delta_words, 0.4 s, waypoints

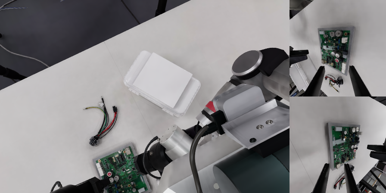R -7 849 -71, -47 85 -23, -79 -52 -31, 34. L -156 847 -142, 50 85 19, -77 53 -36, 58. Camera 933, 0 98 19, 100 0 0

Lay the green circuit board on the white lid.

R left 1 down 3 near 5 tipaway 0 open 1 L down 1 near 3 tipaway 0 open 1
